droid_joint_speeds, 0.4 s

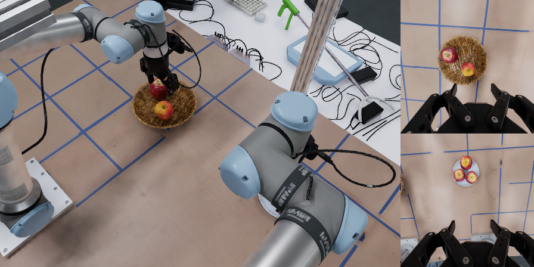R joints 91 -94 96 -90 -92 4, 444 -234 324, -5 -2 -100, -4 -100 2, 88. L joints -85 -101 -99 -69 90 0, 565 290 196, 1 0 -100, 8 -100 0, 88. Camera 96 -366 1087, 40 40 -83, 71 -71 0

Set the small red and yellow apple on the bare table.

[0.00, 0.00, 0.00, 0.00, 0.00, 0.00, 0.00, 0.02, -0.11, -0.06, 0.15, -0.01, -0.04, 0.00]
